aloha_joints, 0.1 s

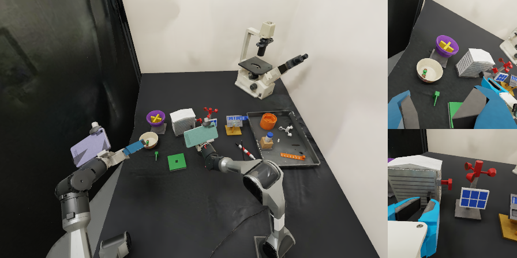R joints 38 114 -62 34 -34 112, 544 5 80, 88 31 -37, 33 -94 0, 21. L joints 22 56 -61 -37 53 145, 331 259 268, 87 -16 -47, 9 -88 46, 125. Camera -112 -6 858, 66 1 -75, 1 -100 -1
[0.393, 0.969, -1.057, -0.651, 0.929, 2.528, 0.83, 0.661, 1.987, -1.073, 0.597, -0.600, 1.959, 0.14]

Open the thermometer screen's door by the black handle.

[0.393, 0.969, -1.057, -0.651, 0.929, 2.528, 0.84, 0.657, 1.995, -1.081, 0.590, -0.592, 1.963, 0.13]
